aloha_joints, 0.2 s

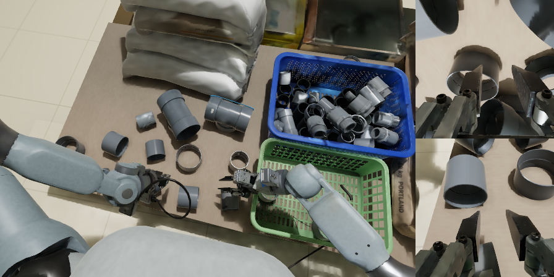R joints -47 38 -16 110 14 -17 -52, 294 -19 122, -4 76 -65, 100 5 0, 29. L joints 138 35 -51 -134 61 12 42, 294 187 104, 36 -16 -92, 16 98 -10, 31. Camera 107 -6 1026, 36 7 -93, 18 -98 0
[2.409, 0.619, -0.895, -2.339, 1.066, 0.215, 0.728, 0.31, -0.825, 0.656, -0.284, 1.923, 0.252, -0.297, -0.910, 0.28]

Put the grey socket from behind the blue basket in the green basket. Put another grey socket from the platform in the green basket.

[2.359, 0.409, -0.732, -2.403, 1.180, 0.340, 0.769, 0.27, -0.767, 0.777, -0.396, 1.871, 0.165, -0.357, -0.892, 0.28]
